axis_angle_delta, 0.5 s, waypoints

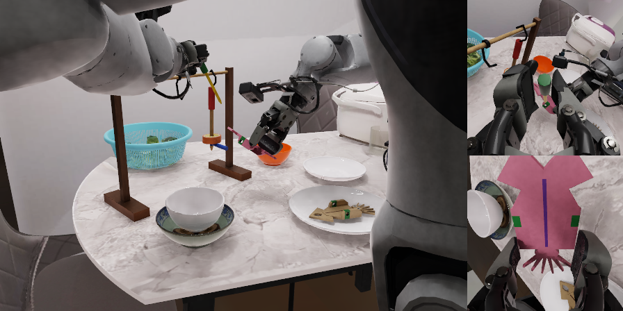R 414 -52 138, 27 56 -78, 22 -83 -51, 60. L 453 89 345, 52 -85 -8, -78 -51 35, 13. Camera -193 560 407, 71 -63 -32, -66 -75 0

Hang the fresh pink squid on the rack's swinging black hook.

right position: -0.9 6.6 4.6; rotation: 0.70 0.02 -0.71 33.0; gripper: 4.5
left position: 0.0 0.0 0.0; rotation: 0.03 0.80 -0.59 0.1; gripper: 0.0
